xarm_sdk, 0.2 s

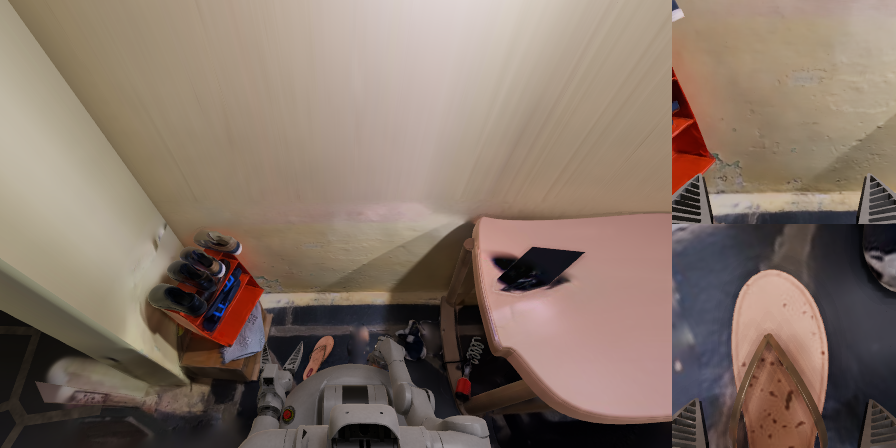R 424 -139 43, 11 -6 -99, -45 -89 0, 119. L 338 255 548, 93 -1 -36, 0 -100 1, 118. Camera -60 32 1655, 66 3 -75, 2 -100 -3
right.set_servo_cartesian([424.5, -138.8, 43.3, 179.8, -7.1, -26.7])
right.set_gripper_position(844)
left.set_servo_cartesian([337.6, 255.2, 548.4, 177.6, -69.0, 2.1])
left.set_gripper_position(838)

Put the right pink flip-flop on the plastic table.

right.set_servo_cartesian([427.0, -133.8, 39.3, 179.7, -7.8, -26.5])
